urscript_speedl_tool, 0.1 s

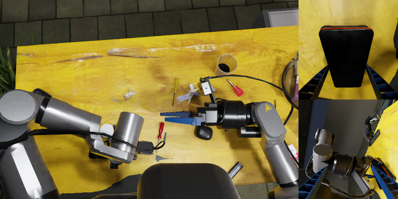R 52 805 156, -100 -7 -2, -7 94 33, 100. L -124 971 78, -20 98 0, -4 -1 -100, 80. Camera 1005, 0 97 25, 100 0 0

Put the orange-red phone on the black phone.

speedl(in_tool([0.000, 0.000, 0.000, 0.00, 0.00, 0.00]), a=5) # right
rq_move(0) # right
speedl(in_tool([-0.007, 0.006, 0.006, 0.00, -0.02, -0.04]), a=5) # left
rq_move(0) # left
